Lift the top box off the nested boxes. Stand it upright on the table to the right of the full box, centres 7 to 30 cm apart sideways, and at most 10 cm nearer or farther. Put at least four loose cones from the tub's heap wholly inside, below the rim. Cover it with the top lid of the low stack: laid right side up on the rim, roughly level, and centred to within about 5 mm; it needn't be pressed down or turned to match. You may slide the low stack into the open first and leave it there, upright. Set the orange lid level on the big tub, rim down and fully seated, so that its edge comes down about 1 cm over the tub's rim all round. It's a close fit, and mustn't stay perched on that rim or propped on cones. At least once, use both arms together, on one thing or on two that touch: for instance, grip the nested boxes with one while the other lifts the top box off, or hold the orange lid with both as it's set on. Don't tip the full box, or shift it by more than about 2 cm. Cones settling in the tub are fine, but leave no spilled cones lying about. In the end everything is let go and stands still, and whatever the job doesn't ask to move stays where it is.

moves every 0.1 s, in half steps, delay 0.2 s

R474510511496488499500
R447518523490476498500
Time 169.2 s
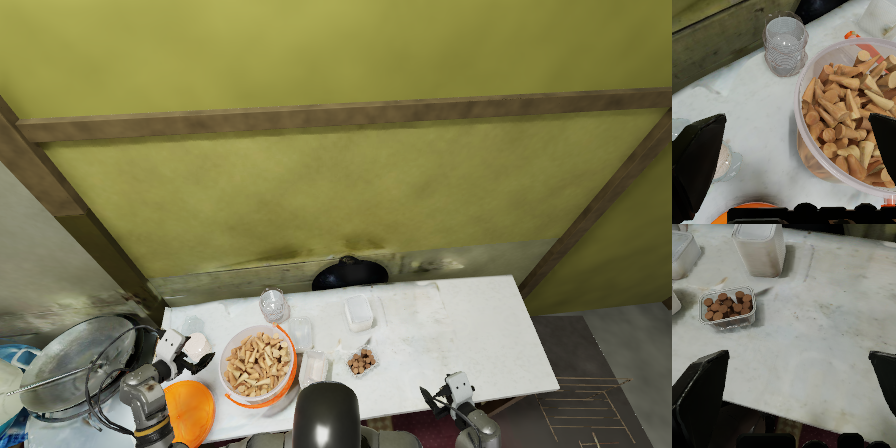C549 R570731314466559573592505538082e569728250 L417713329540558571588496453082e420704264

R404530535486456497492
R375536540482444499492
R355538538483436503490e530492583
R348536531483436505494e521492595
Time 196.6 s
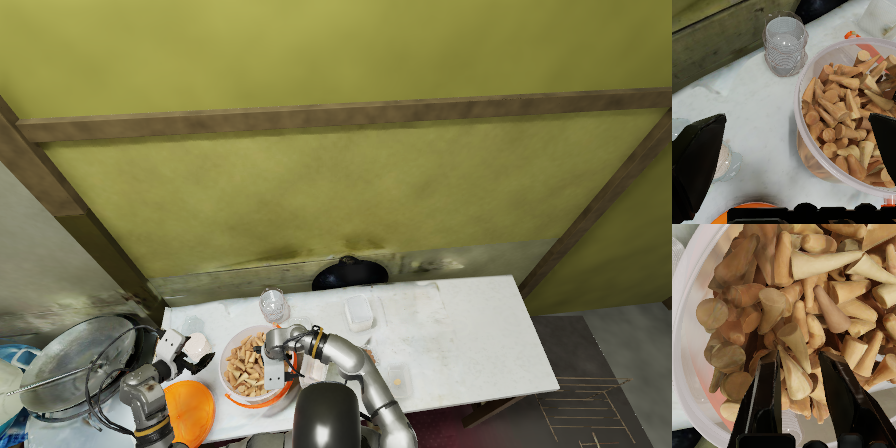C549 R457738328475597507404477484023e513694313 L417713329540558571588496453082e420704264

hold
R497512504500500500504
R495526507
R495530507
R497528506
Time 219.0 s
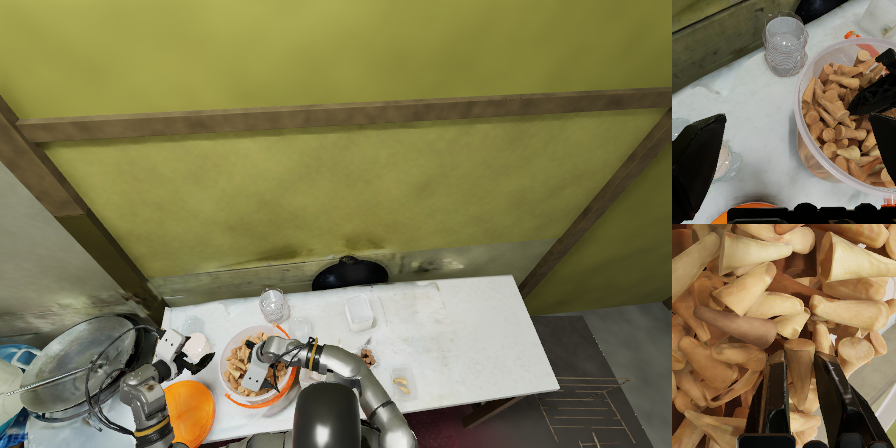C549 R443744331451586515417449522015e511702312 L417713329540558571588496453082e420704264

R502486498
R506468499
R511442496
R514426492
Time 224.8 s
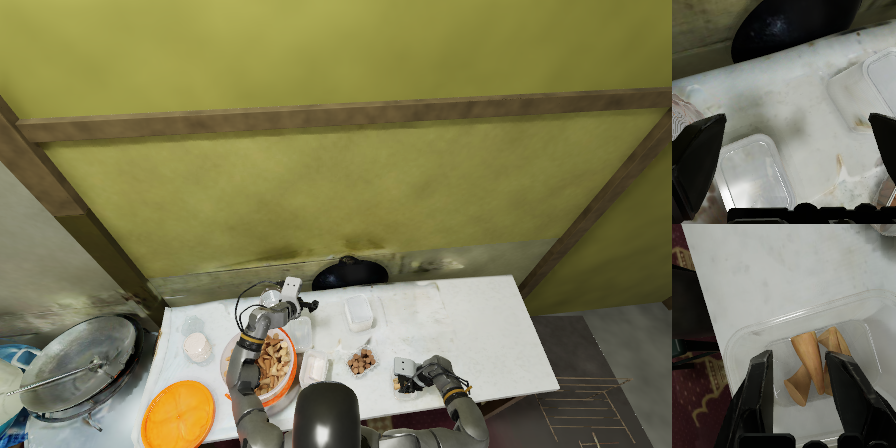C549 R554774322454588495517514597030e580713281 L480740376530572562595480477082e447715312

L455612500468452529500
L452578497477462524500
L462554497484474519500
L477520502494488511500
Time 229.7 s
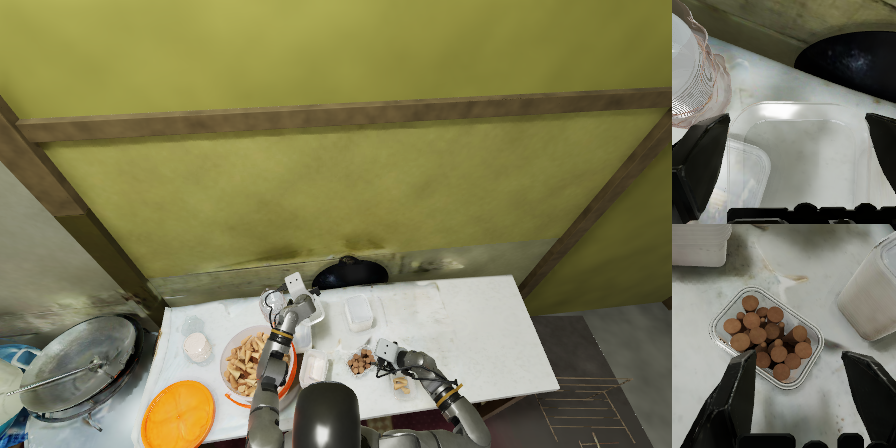C549 R532753342441568543540478589052e579715281 L478743386489575565586475544077e463718316

R405424596551526520512 L505430519526464478490
R412430590550522517514 L500460512516480489490
R420440583544520516508 L499474508509490494490
R438454562535514510507 L497484504505496497490
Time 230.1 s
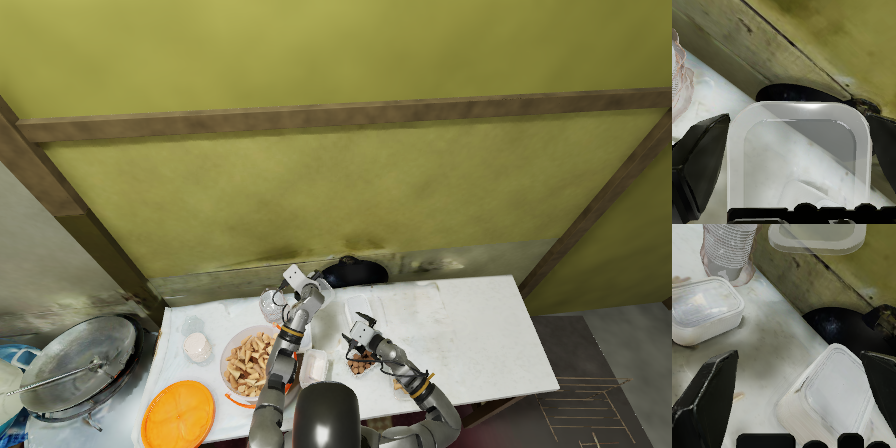C549 R513738360440539570557460571073e569726291 L481729390483566573569454557077e468715317

R451462546527510509500 L501484504505498497490
R475480524516506503500 L501484504
R482488509508500501500 L501486504
R492492501 L502490502
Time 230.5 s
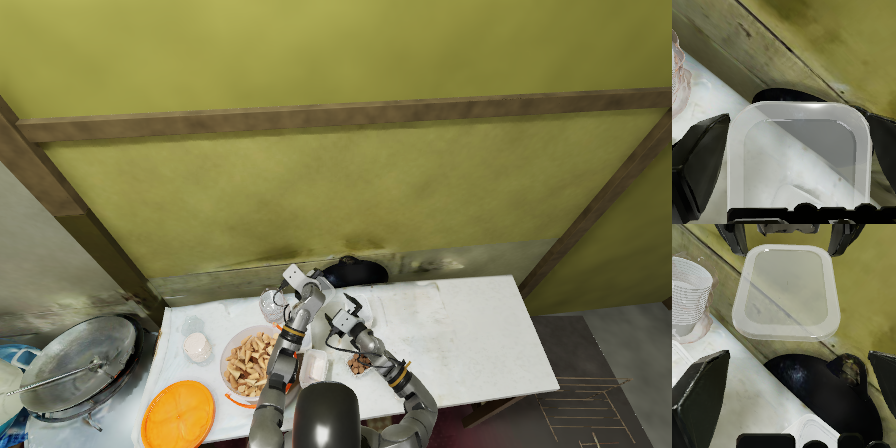C549 R503731370445521581566452558081e559730299 L480728390482565574567453558077e469715318

R490490498 L502494502
R491490496 L502494500
R491490496 L502496500
R491492496
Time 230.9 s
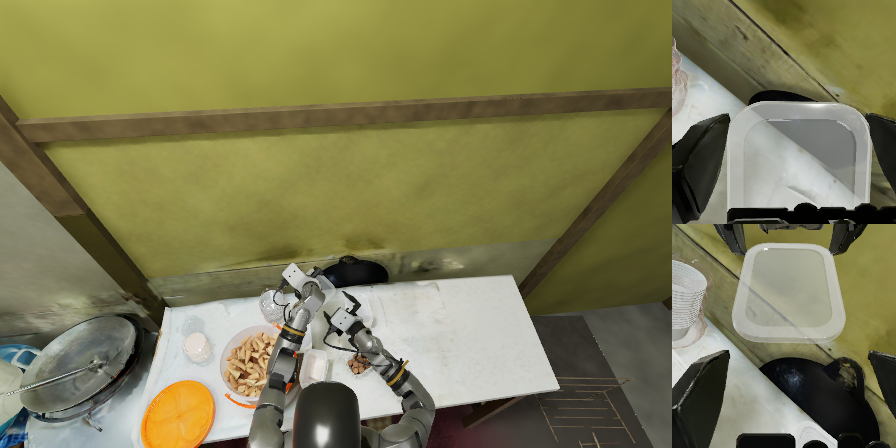C549 R502731371446520581566451556081e558730300 L480727391482564575566451557077e469714318

R492494497
R496496499
hold
hold
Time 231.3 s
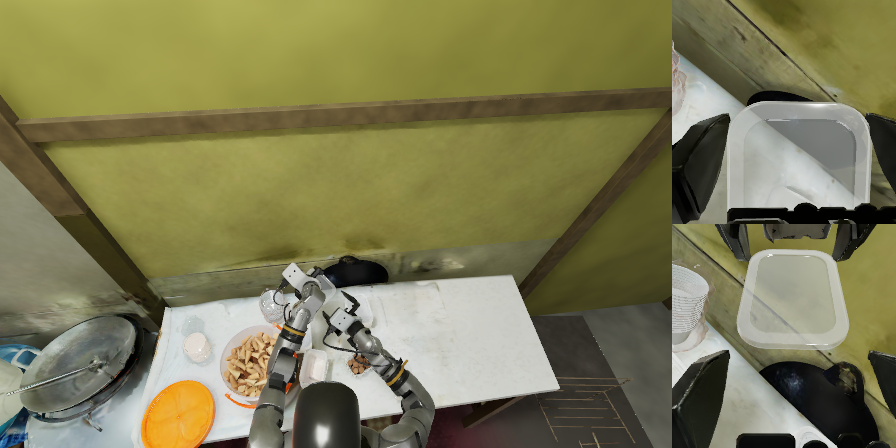C549 R501730371445519581566450557081e558730300 L480726391482564575566451557077e469714318

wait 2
R492508511497502504500
R484516521495504507500
R483514525495504505500
R488508522
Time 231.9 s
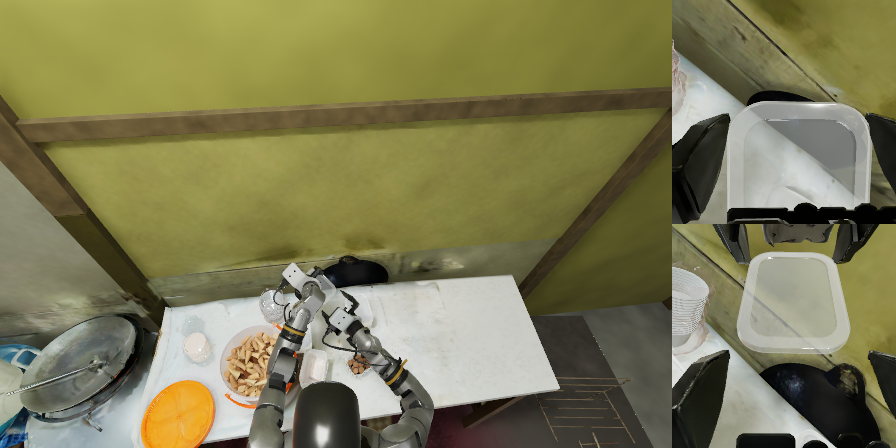C549 R500730372445519581567452557081e557730301 L481726391482564575566451557077e469714318

R489502518
R485500516
R492500511
R497502506
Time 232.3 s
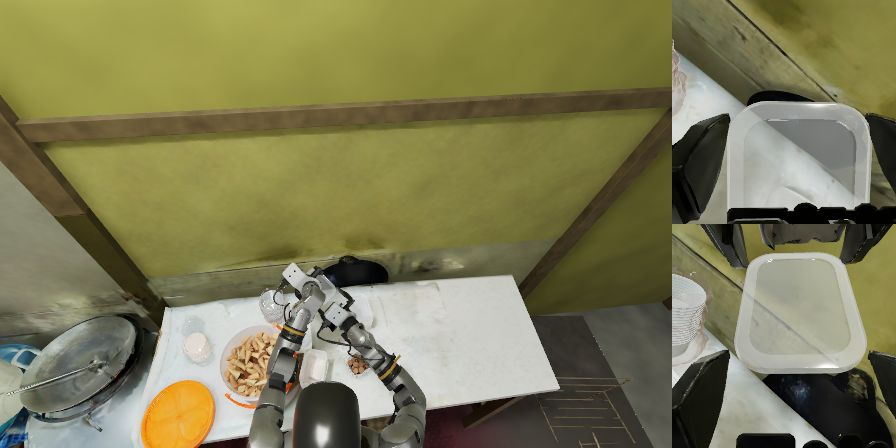C549 R497731375445519581568454557081e553730303 L481726391482564575566451557077e469714318

R500500500500500498487
R500500500500500498487
R498500500500500500492
R498500500500500500492
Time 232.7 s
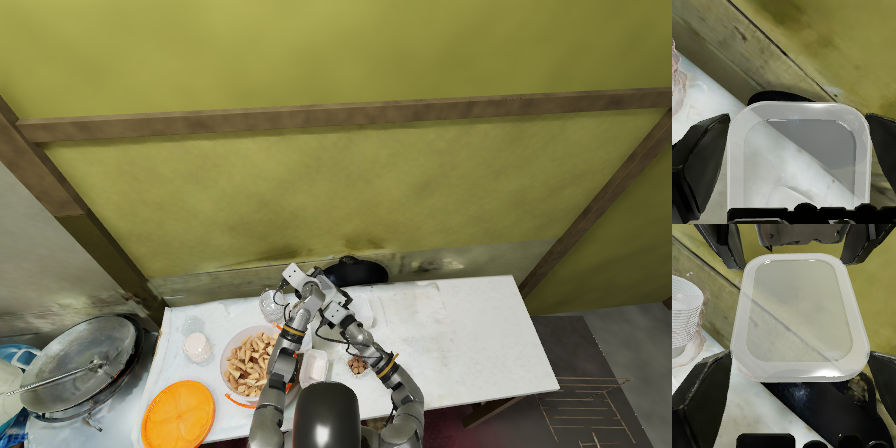C549 R497731377446520582569454556077e552729304 L480726391482564575566451557077e469714318

R498500500500500500492
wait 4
R506500491 L507500493
R515500486 L515500486
R520500481 L522500482
R522498480 L524500482
R524498480 L526502482
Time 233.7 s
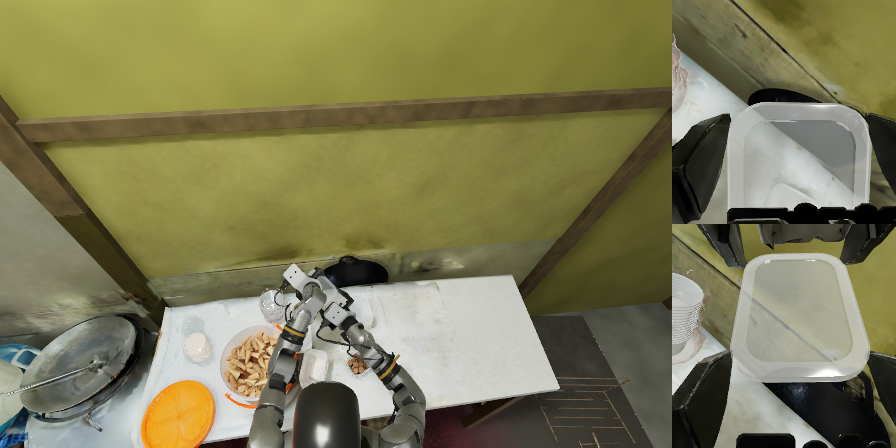C549 R498731375446520582568453556077e553730303 L482726389482564575566451558076e469715317

R524498480 L526502482
R514498488 L516502489500500500514
R505498493 L507502493500500500507
L503504496500500502505
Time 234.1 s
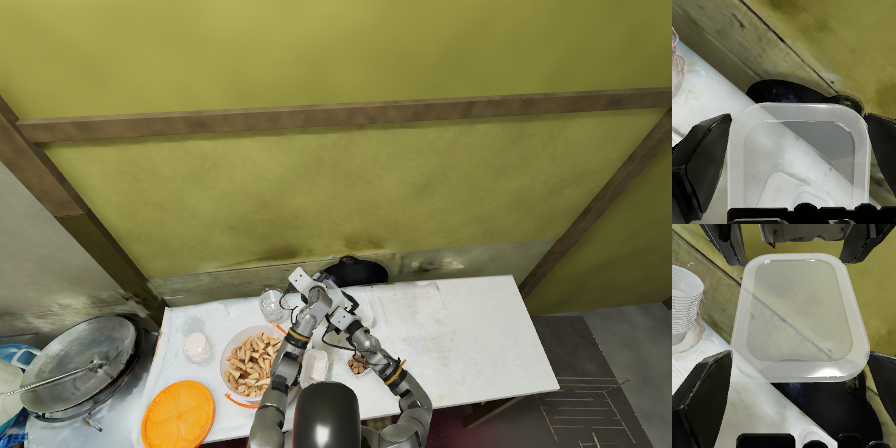C549 R502731372447519582568452555077e556730300 L486726386482564575566451557076e471717317

L502504498
L502506498
L502506498
L486484501
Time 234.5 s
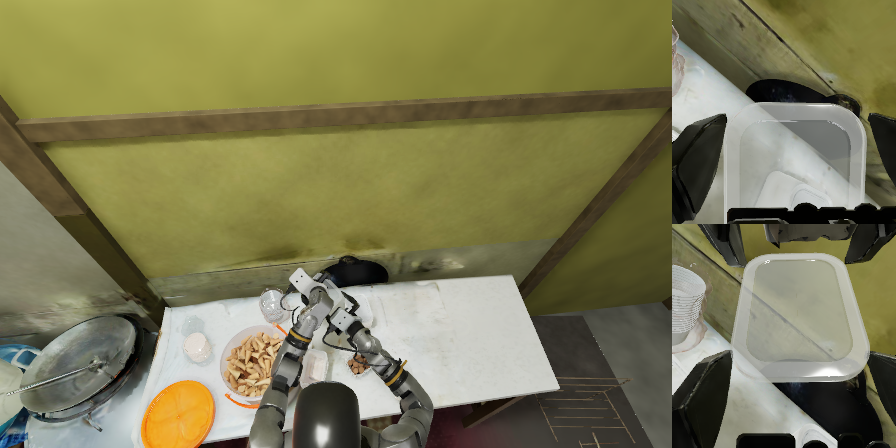C549 R502731372446520582568453556077e557730300 L486725386482563575565451557081e471717317

L469462504
R523510484 L458450507
R547524468498504502490 L456450506
R565536445493514507490 L473472503
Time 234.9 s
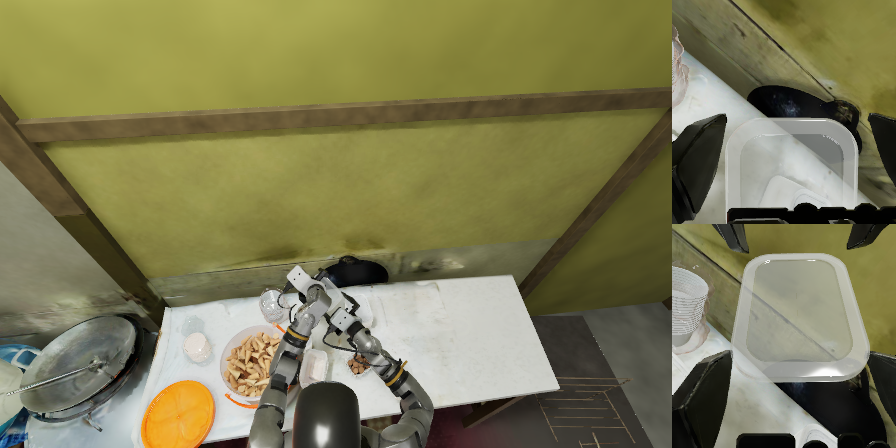C549 R502731371446520582568454557077e558731298 L483722387481563575566451557081e470715317

R568536431488522512490 L488490500
R580540419485528516490
R589546413481532517490 L496500499
R592548409480534519490 L496500499
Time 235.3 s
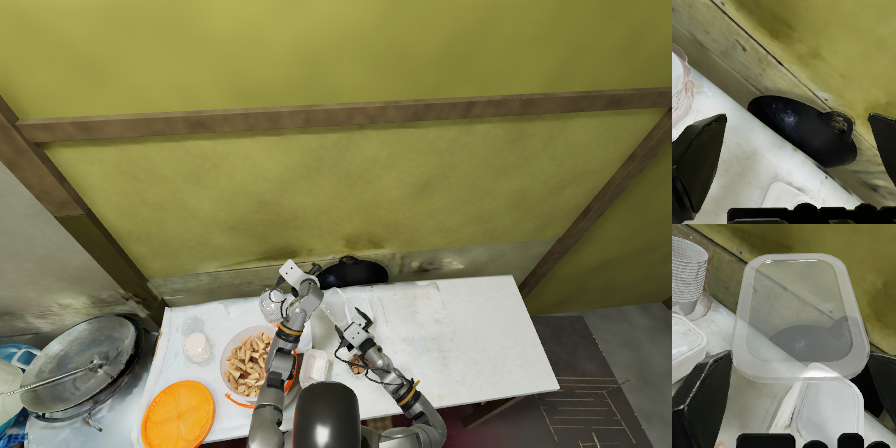C549 R514739361453524585575461553077e564734285 L479717387481563575566451557081e467712318

R590544409484534519490e507488363 L496500499
R592546409484534519490e496476365
R594548409483532517490
R594546411485532516490
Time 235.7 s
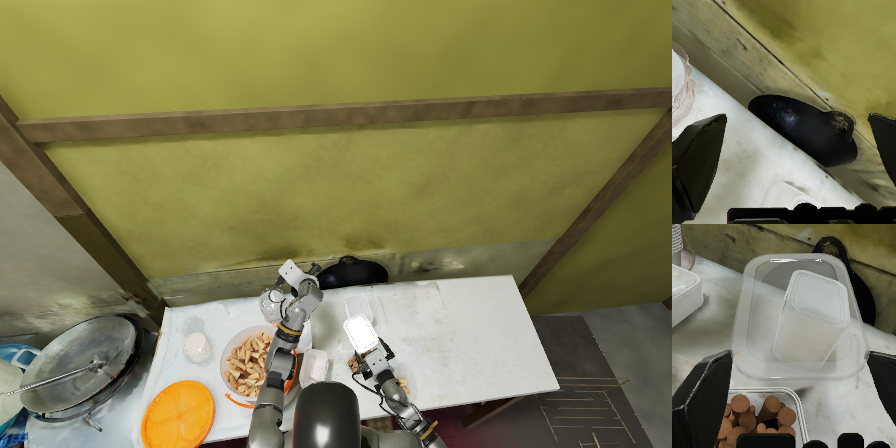C549 R531751343469533589589477540077e568733262 L479717387482563575566451557081e467712318

R592552409482532519490
R587554414482532519490
R582554419481530517490
R563542436485522514490
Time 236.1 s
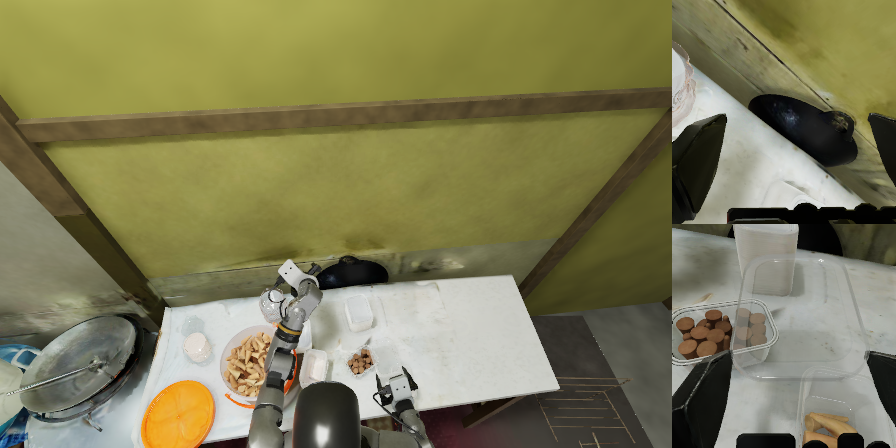C549 R548760327483541590597490523077e566725243 L479717387482564575566451557081e467712318

R548536448488518510490
R524522468491510506490e483494483
R512516478493506503490
R503512484494502501490
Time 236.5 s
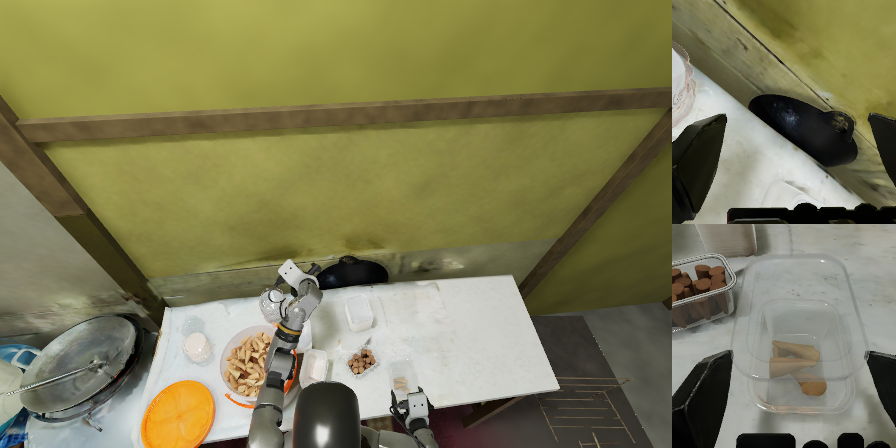C549 R558766318491545589599498511077e563721236 L479717387482564575566451557081e467712318

R501514484494500499490
R501514484492500499490
R501514484492500499490
R498510489
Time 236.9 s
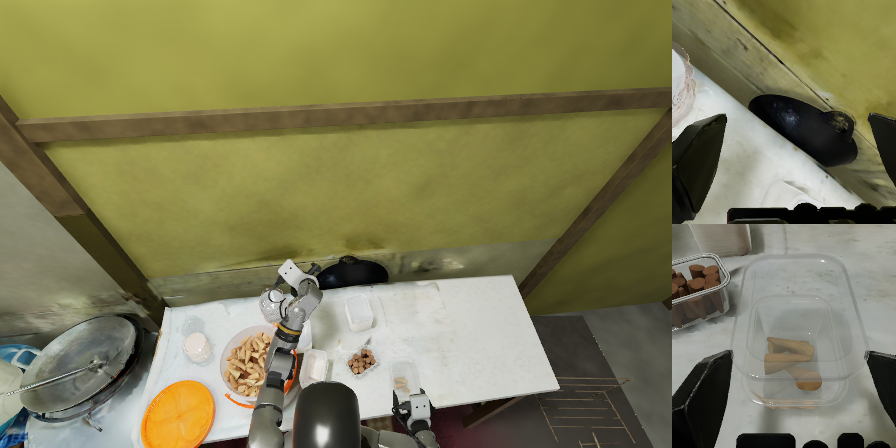C549 R559766317492545589600500509077e561721235 L479717387482564575566451557081e467712318

R497504495
R497504495
R498502498
hold
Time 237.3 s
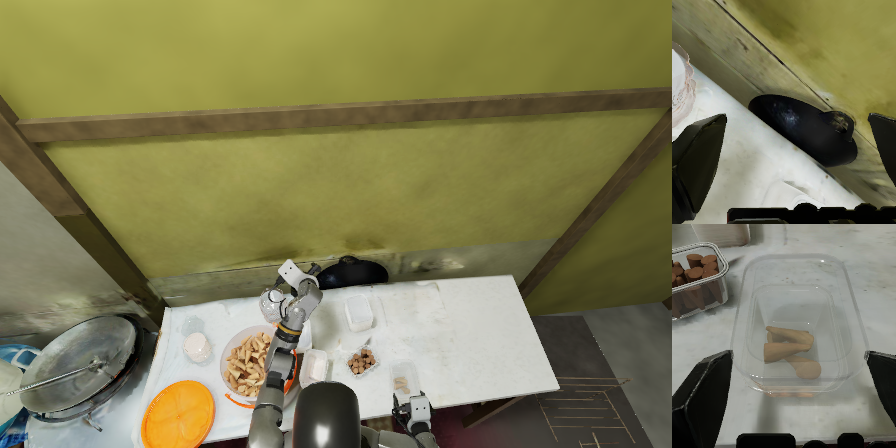C549 R559767316492548588600499509077e561721235 L479717387482564575566451557081e467712318

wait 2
R498512498500500502490
R497524493497500504490
R497526495
R498520498
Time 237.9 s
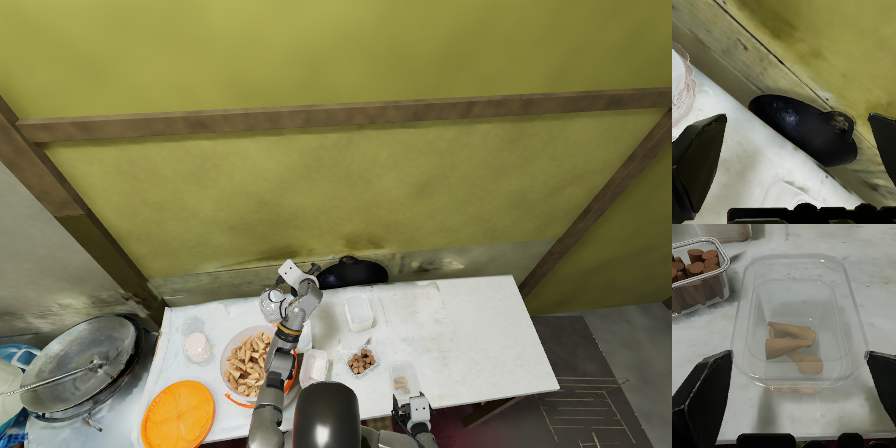C549 R559769315492549587600500510077e561721235 L479717387482564575566451557081e467712318

R498510500
hold
hold
hold
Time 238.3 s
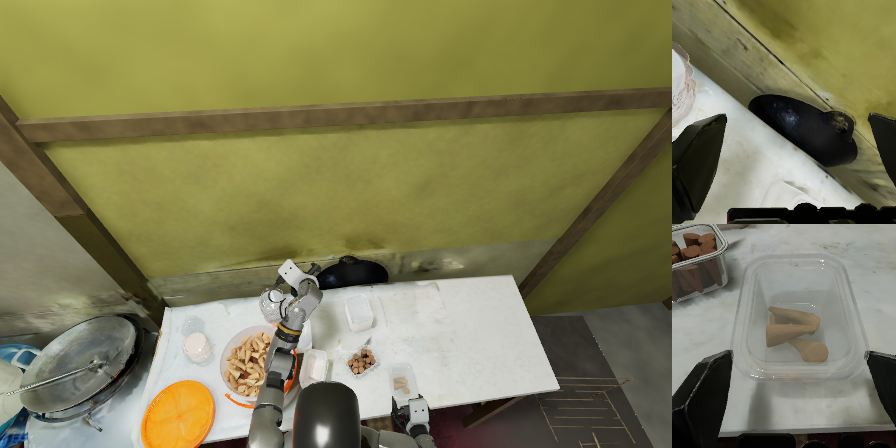C549 R558772314491550586600501510077e561722236 L479717387482564575566451557081e467712318

R500498502502502500514
R500498502502502500506
R500500502502500500505
R500500502
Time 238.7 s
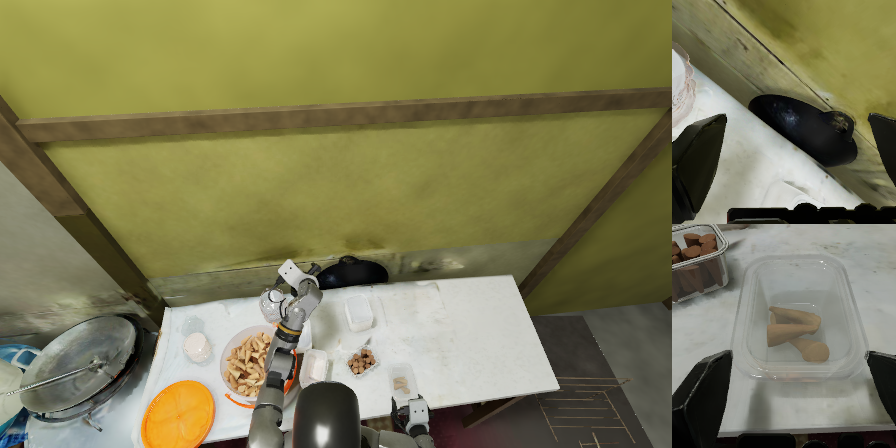C549 R558772314491549587600501510079e560722236 L479717387482564575566451557081e467712318

R502500500
hold
hold
hold
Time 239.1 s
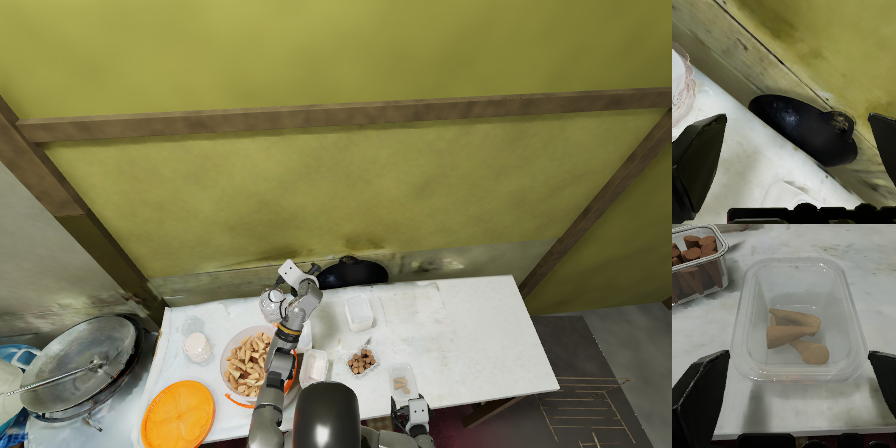C549 R558772315491549587600501510081e560722235 L479717387482564575566451557081e466712318

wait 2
R503492482 L469498500503506507500
R504486466 L439496499506514513500
R504462458 L396494491510524524500
R505440464 L383494483511532530500
R503438472 L376494469508534536495
R501444484 L375494459507532538495
